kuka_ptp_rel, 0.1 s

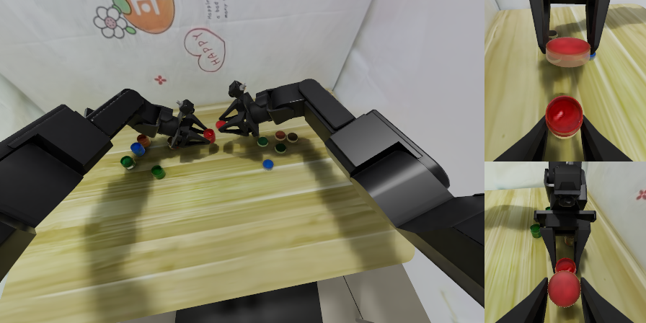R joints -43 5 36 -48 -13 67 11, 597 76 132, 0 89 -45, 100 1 1, 34. L joints 46 -24 -50 42 -6 -70 28, 599 131 72, 1 -86 -51, -100 -2 1, 33. Torso joints 41. Base. Camera 219 24 590, 49 0 -87, 0 -100 0

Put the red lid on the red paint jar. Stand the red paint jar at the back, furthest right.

R: PTP_REL {A1 -0.02, A2 -0.10, A3 0.03, A4 0.07, A5 0.04, A6 -0.03, A7 -0.04}
R: GRIP(23.6)
L: GRIP(22.1)
